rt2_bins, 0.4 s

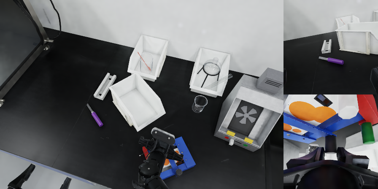R 434 -20 81, 80 -9 -60, 10 99 -1, 22. L 183 290 167, 100 -2 -6, -3 -98 -19, 98. Camera 171 -8 790, 51 16 -84, 30 -95 1

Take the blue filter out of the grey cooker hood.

0 126 128 131 127 128 128 156 136 119 144 131 153 117 106
